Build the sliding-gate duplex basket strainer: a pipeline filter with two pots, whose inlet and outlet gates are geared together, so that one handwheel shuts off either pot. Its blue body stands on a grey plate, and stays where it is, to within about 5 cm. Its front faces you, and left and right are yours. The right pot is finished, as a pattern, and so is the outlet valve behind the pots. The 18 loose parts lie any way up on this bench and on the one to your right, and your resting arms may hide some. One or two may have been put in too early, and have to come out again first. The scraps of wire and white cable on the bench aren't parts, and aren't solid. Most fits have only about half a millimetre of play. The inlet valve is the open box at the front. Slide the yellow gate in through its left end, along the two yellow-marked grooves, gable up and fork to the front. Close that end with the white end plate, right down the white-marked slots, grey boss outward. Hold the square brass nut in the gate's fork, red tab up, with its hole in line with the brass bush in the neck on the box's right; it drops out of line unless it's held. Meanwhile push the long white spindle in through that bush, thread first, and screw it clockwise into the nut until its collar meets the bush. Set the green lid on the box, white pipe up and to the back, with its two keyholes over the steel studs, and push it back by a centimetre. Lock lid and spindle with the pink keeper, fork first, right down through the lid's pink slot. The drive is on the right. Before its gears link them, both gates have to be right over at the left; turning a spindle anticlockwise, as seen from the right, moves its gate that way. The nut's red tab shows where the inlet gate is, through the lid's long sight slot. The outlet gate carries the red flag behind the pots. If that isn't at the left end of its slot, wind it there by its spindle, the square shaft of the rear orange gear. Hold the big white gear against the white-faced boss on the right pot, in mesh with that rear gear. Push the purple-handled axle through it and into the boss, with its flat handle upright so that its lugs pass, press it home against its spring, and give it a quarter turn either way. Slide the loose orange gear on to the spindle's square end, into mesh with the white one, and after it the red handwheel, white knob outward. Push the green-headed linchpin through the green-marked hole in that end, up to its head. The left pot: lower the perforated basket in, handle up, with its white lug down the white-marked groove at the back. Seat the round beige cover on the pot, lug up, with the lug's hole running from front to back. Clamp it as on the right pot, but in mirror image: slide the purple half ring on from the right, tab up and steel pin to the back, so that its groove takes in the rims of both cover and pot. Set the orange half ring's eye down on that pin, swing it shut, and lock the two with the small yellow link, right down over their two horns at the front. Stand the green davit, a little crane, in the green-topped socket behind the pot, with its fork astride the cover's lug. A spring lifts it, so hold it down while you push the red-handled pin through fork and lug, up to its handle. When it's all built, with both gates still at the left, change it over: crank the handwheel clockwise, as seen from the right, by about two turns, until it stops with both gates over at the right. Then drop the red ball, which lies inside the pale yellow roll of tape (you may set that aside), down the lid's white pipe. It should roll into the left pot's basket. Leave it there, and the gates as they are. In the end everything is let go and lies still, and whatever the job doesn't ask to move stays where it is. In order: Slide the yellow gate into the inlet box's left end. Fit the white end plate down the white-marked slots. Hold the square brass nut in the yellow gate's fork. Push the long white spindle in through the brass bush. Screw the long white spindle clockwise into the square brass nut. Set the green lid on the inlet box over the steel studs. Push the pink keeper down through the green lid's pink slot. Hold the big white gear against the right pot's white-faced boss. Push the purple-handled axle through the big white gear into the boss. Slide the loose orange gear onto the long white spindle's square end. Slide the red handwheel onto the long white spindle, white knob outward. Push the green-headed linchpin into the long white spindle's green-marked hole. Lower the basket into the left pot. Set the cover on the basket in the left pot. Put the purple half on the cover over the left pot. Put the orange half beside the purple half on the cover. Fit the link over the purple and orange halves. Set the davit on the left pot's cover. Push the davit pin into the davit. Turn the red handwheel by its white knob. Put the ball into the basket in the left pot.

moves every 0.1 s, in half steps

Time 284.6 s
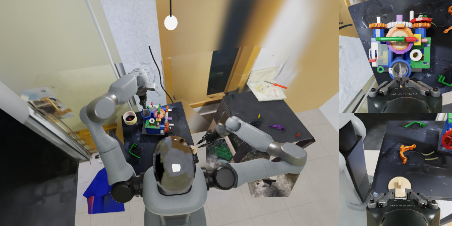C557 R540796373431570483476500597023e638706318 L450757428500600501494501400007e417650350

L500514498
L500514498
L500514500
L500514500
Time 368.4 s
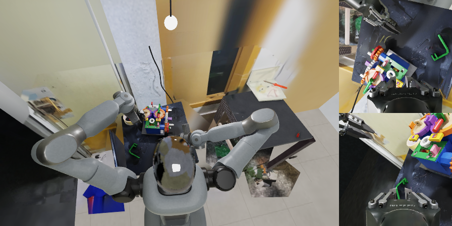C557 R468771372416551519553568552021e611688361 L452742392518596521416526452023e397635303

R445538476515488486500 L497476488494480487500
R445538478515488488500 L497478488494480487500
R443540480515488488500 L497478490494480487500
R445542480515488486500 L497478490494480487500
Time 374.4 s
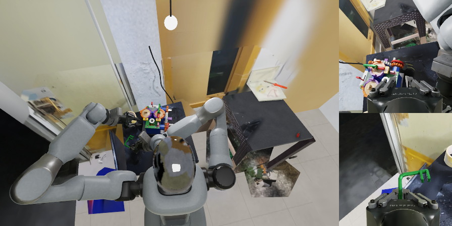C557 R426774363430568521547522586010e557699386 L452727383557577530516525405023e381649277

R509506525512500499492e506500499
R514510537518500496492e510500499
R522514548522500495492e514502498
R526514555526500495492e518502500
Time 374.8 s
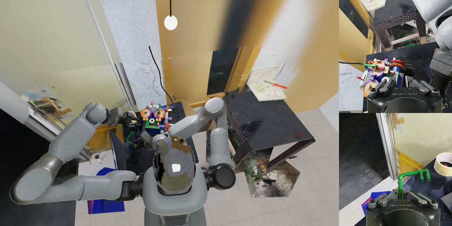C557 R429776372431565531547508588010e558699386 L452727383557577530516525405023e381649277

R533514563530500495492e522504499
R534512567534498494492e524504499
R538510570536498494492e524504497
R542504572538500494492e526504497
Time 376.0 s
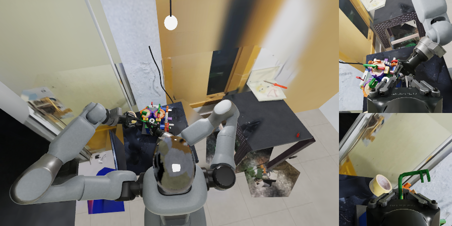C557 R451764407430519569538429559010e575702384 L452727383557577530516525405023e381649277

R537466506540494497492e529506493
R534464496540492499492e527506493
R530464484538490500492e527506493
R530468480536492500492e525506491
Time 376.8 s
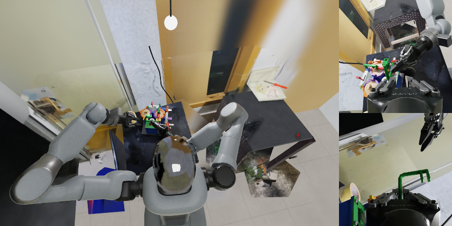C557 R461748399421483559535409521010e584704381 L452727383557577530516525405023e381649277

R518482466518492502492e515502494
R517484470516494502492e513502494
R515486474514494502492e511502495
R510490481510496503492e508502497
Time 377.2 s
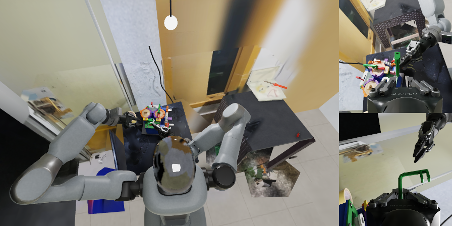C557 R464744391419473552537408510010e587704380 L452727383557577530516525405023e381649277

R507496491e504502498
R502500496e502500500
hold
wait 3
L511516509500502502500
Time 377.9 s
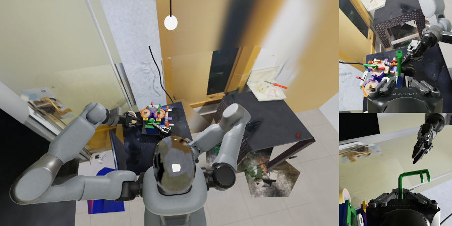C557 R464744391419473551537408509010e588705380 L452727383557577530516526405023e381648278

L520530514
L523534509
L517522506498504502500
L513516505
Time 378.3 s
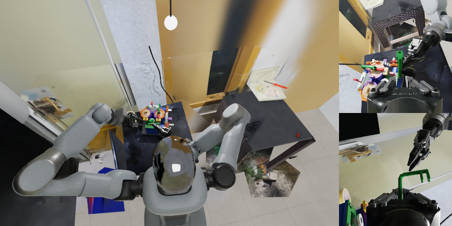C557 R464744391419473551537408509010e588705380 L455732385556577529514525404023e381647283

L511514507
L511514507
L510514503
L510512503
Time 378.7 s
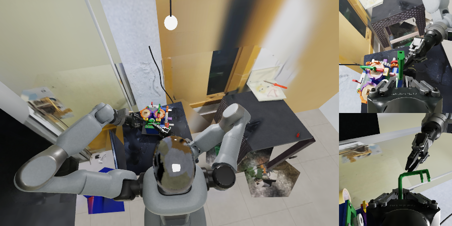C557 R464744391419473551537408509010e588705380 L457735387556578529514525404023e381646287

L510512503
L508512503
L506508501
L506506499
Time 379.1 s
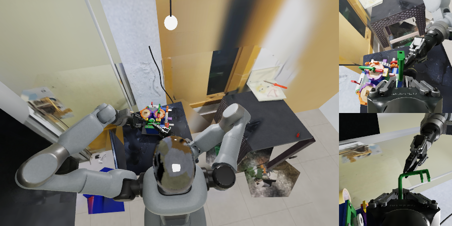C557 R464744391419473551537408509010e588705380 L459737387556578528514525404023e382646288

L504502500500500500477
L502502500500500500478
L500500500500500500488
L500500500500500500491
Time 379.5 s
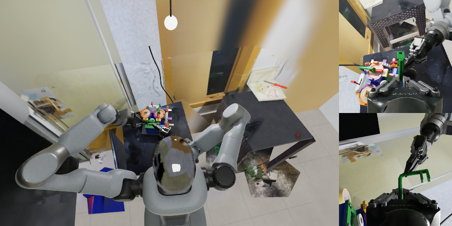C557 R464744390419472551537408509010e588705380 L459737387556578529514525404010e382646289

L500500500500500500491
L500500500500500500491
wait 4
R500500500500498500514
R500500500500498500514
R500500502502500500511
R502502504
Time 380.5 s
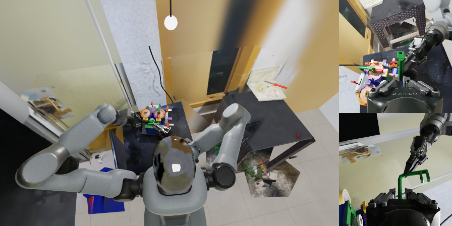C557 R464743390418472551537408509022e588705380 L459737387556578528514525404010e382646289

hold
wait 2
R513504494
R525508487
R517508490e534518484
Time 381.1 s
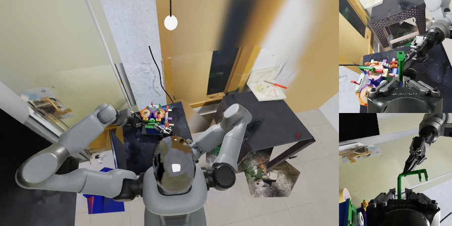C557 R467744389418472550537408509022e590705379 L459737387556578528514525404010e382646289

R515508490498500498505e538524482
R519506494498502500506
R517506492
R513506490
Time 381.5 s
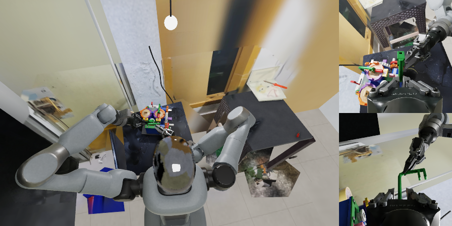C557 R470745387418472551537408509027e595708376 L459737387556578528514525404010e382646289

R511504493e524512485
R511504495e528514485
R512504499
R509504495
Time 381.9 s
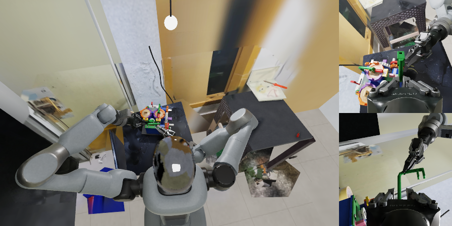C557 R472746386419472551537408509027e598710374 L459737387556578528514525404010e382646289

R509504493
R506502495
Re511504493
Re509504493
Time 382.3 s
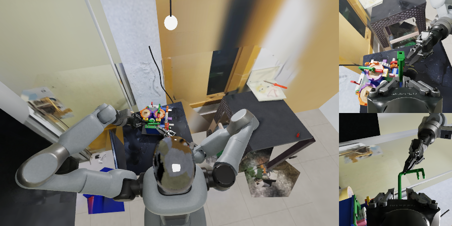C557 R473746385418472551537408509027e599711374 L459737387556578528514525404010e382646289

hold
hold
hold
R511512529499506494500e509494493
R549540607496526484500e532486478
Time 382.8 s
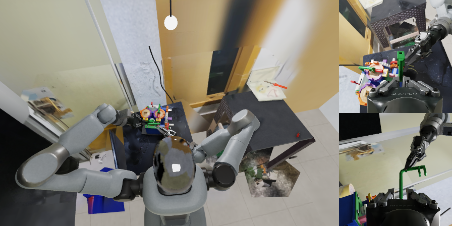C557 R475749390420476555534406509027e602710372 L459737387556578528514525404010e382646289

R610562703495550474500e558478459
R684568767491570471500e576472439
R633534672496546482500e550482458
R672522665492550487500e551482450
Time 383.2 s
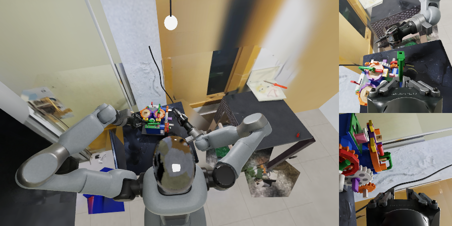C557 R504762431444493582521402506027e613706363 L459737387556578528514525404010e382646289

R759532702481570488500e566480430
R696508645491550493500e546486448
R683496602492544499500e537490451
R706506593484548504500e538492447
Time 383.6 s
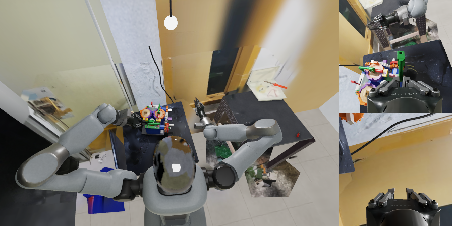C557 R547767459479506598521403511027e622704352 L459737387556578528514525404010e382646289

R684492573492540501500e533492452
R572490528498516500500e512496483
R513494507
R498496502
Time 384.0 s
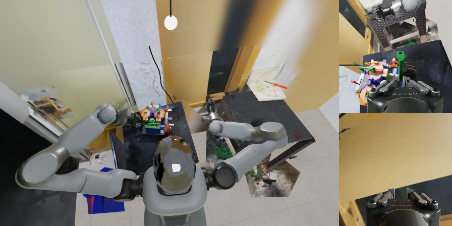C557 R563766465491509599522403510027e626703347 L459737387556578528514525404010e382646289

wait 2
R517504506500502500500e502502498
R564516517494514503500e508504485
R636536527484528504500e520506467
R700548527477542509500e529506450
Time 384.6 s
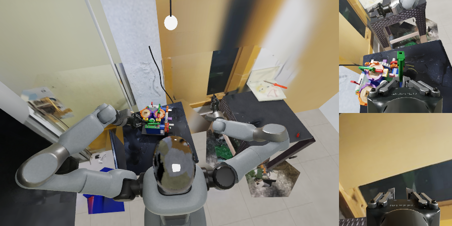C557 R581772468504518598527405516027e629704342 L459737387556578528514525404010e382646289

R759556512474554515500e535508436
R796558486472560521500e537510423
R822566447471566529500e536512411
R699532459486542518500e522508445
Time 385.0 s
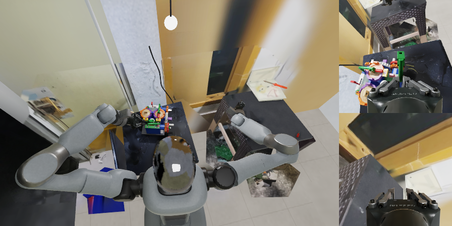C557 R632786464534540585548415521027e635706330 L459737387556578528514525404010e382646289

R696528435489542523500e519508439
R737554386483556546500e523512417
R699528407491546527500e517510434
R673522394495544531500e513510434
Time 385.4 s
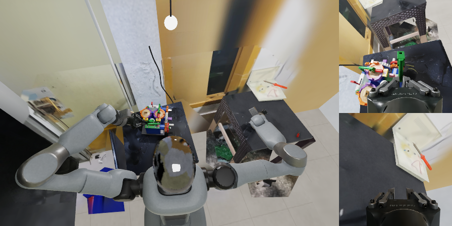C557 R673795445548558566573432508027e639708314 L459737387556578528514525404010e382646289

R675536357500552554500e510512416
R729524307507566558500e510514392
R692510313514560553500e502512399
R646492338522550548500e498512412
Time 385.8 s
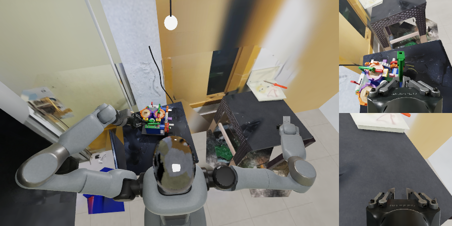C557 R708800410542574552591469471027e640710296 L459737387556578528514525404010e382646289

R617484358525542541500e493512422
R595476380524534531500e493508436
R568478412519526522500e493506455
R540484447511516511500e495504474
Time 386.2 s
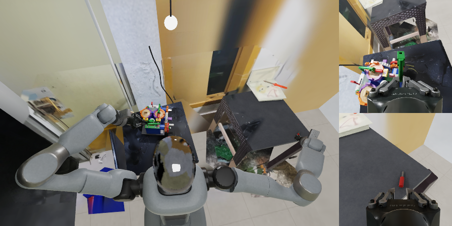C557 R725797389538575554586494449027e639712284 L459737387556578528514525404010e382646289

R516492480504506504500e499502490
R502496498
hold
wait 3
L499498506505506507491
